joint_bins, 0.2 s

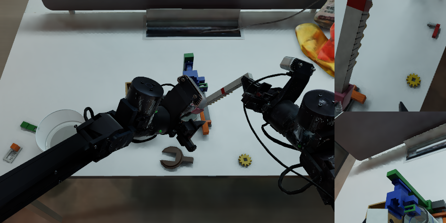R joints 14 68 66 -10 -13 36, 387 -151 336, 84 49 -24, 26 -74 -62, 14. L joints -42 93 84 -23 13 8, 342 -46 259, 45 -73 -52, -84 -55 4, 40. Camera -4 -5 852, 51 4 -86, 6 -100 0

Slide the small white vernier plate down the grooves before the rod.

151 132 138 125 164 107 0 135 125 95 179 125 124 117
